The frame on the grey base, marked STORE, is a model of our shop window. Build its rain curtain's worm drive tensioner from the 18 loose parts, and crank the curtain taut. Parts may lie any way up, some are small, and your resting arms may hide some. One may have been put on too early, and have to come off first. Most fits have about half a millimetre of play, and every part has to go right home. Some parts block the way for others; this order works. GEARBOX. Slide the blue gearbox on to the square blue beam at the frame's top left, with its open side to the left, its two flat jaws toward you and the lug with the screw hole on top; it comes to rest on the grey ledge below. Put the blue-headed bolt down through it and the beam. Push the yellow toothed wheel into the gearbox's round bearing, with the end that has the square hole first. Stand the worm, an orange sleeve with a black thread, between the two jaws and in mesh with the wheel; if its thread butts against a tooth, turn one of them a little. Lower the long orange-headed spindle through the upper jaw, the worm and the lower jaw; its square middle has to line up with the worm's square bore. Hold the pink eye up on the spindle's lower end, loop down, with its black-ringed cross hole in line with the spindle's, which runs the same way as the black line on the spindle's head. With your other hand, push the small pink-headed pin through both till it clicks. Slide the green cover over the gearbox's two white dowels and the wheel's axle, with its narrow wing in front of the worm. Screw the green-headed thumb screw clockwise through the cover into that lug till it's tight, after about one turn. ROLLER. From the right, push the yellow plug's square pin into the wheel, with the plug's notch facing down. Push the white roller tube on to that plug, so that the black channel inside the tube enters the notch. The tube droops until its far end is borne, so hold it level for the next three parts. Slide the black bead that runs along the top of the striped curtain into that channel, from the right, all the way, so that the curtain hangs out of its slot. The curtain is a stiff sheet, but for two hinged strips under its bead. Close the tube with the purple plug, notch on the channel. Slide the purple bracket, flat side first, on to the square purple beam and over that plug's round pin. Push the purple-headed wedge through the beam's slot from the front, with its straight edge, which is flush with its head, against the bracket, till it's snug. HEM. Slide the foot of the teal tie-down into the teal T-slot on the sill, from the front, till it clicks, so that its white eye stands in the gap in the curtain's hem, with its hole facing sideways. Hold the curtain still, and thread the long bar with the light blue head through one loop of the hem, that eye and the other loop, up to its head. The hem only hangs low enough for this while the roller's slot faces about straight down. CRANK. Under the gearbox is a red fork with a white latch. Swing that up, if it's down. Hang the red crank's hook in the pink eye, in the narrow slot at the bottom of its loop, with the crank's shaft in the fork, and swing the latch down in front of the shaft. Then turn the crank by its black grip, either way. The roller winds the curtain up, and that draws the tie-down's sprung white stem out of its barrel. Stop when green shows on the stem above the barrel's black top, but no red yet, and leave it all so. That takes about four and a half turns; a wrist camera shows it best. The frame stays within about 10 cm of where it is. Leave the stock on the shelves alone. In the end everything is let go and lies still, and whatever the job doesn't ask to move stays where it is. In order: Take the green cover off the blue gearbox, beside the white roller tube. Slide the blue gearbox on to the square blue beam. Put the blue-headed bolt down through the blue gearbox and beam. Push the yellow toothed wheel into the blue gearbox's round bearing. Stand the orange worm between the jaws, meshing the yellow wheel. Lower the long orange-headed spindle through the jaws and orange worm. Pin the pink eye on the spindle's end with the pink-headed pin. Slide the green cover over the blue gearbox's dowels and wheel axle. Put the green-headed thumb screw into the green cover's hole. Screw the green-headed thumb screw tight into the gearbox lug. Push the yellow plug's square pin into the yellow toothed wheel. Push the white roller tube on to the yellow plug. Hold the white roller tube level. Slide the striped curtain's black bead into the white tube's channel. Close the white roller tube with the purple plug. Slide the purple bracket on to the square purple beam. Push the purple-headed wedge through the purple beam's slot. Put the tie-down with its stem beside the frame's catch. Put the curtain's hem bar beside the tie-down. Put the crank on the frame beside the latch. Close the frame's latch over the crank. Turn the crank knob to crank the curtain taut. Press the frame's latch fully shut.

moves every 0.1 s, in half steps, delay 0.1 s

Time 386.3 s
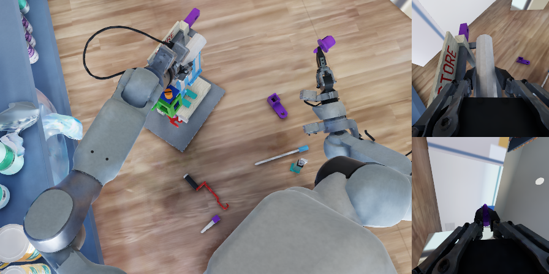C574 R581764395474473593486406468012e640719275 L487769388531572562582513444043e430692260

R473468515505478468490
R468468513507478469490
R467472512507478469490e522448535
R464474512508476468490e516454532
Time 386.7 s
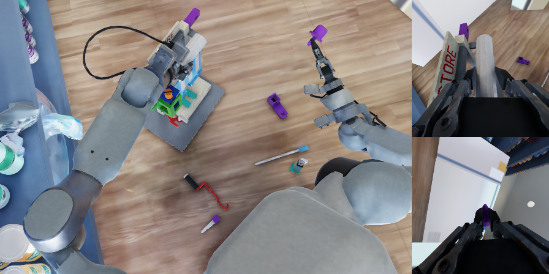C574 R575758398454477586471412461012e645708283 L487769388531572562582513444043e430692260

R467472515509476469490
R467474515511476471490
R467480515511476471490
R467482515511476471490e503460538
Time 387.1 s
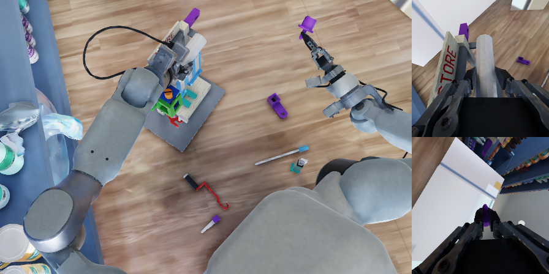C574 R567752401435483574462423449012e648699291 L487769388531572562582513444043e430692260

R467482515511476471490e502462534
R468482516512478472490
R464484514514476474490
R463486513514474474490
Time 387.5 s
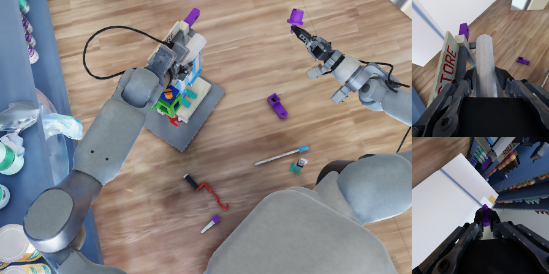C574 R559749403421492561458436436012e647691300 L487769388531572562582513444043e430692260

R464488514514474474490
R464488514514474474490
R466490513515474475490
R466492513516474476490
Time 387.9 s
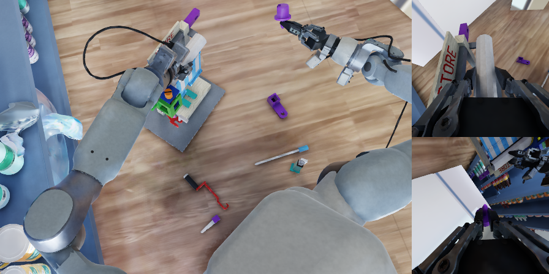C574 R551747406410502544461451422012e645684310 L487769388531572562582513444043e430692260

R466494516518474475490
R464494514518474475490
R464494514516474476490
R466496513516474476490
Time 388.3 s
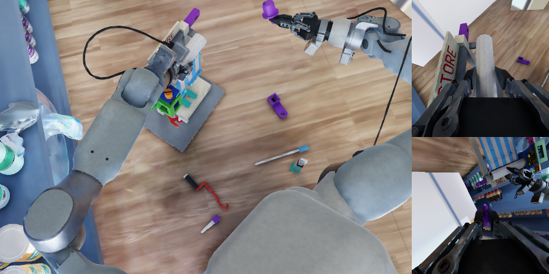C574 R543746408405515527470467411012e640680320 L487769388531572562582513444043e430692260

R464498514518474478490
R464498514516474479490
R466502513518472478490
R467502515518472478490
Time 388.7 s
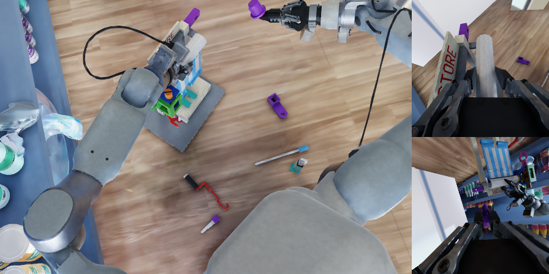C574 R536747410405528510484482403012e634678329 L487769388531572562582513444043e430692260

R466502516519474479490
R464504514518474481490
R464506512518472481490
R466508513519472479490
